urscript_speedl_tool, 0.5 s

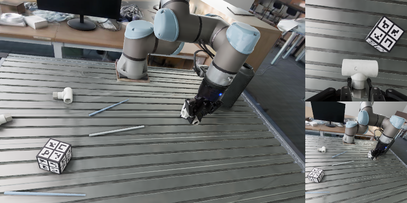R 253 424 447, 0 100 0, 95 0 31, 27. Camera 519, 15 64 75, 97 -23 0

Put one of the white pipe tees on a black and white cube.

speedl(in_tool([0.075, 0.027, 0.028, 0.00, 0.00, 0.28]), a=5)
rq_move(255)
